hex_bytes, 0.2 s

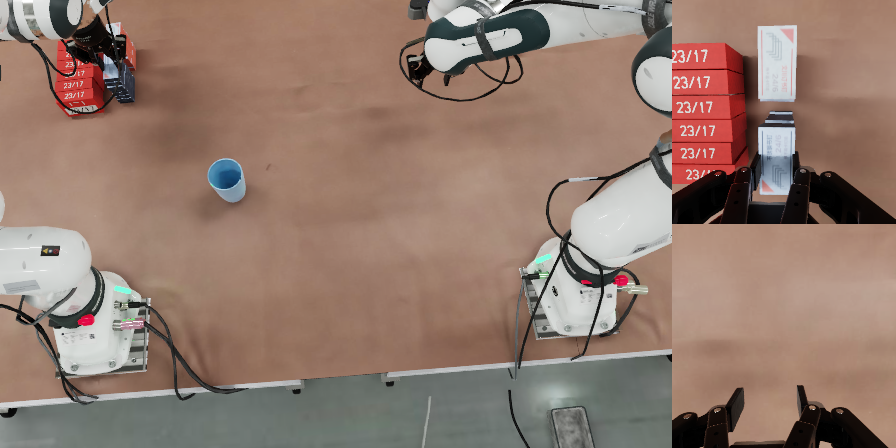R 213 1039 723, 0 100 0, 99 0 12, 58. L -560 1075 801, 0 100 0, 99 0 13, 35. Camera 1184, -1 94 34, 100 1 0

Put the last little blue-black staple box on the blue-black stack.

800800800800800800592800800800800800800EF5
